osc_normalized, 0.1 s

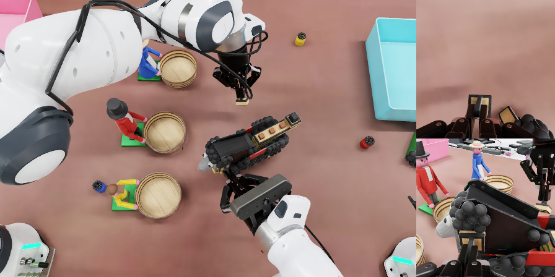R 189 -32 154, 73 46 -49, 53 -85 -1, 6. L 445 -61 109, -26 -22 -94, -14 -96 26, 6. Camera -4 -1 896, 36 3 -93, 3 -100 -2

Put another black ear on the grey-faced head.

[0.000, 0.000, 0.000, 0.000, 0.000, 0.000, 0.99, -0.046, 0.061, 0.018, 0.011, 0.093, 0.061, 0.99]
